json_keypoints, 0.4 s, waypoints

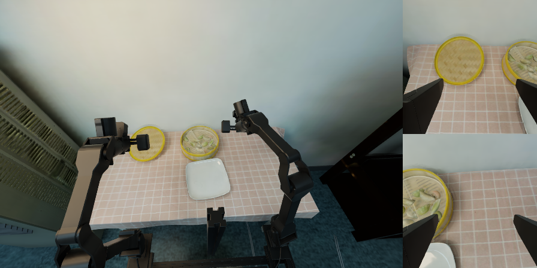R 474 -196 246, 61 0 -79, -6 -100 -4, 86. L 349 300 345, 75 -1 -66, 0 -100 2, 85. Camera -94 16 855, 67 -2 -74, -6 -100 -3
{"right": {"points": [401.0, -195.9, 340.7, 477.7, -143.6, 248.0, 470.9, -249.3, 243.3]}, "left": {"points": [258.8, 301.5, 424.4, 349.1, 247.7, 346.1, 349.0, 353.1, 344.5]}}

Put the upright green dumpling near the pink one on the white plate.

{"right": {"points": [453.0, -80.3, 240.7, 520.0, -33.9, 137.8, 510.4, -139.5, 138.6]}, "left": {"points": [258.8, 301.5, 424.3, 349.2, 247.7, 346.2, 349.1, 353.1, 344.6]}}
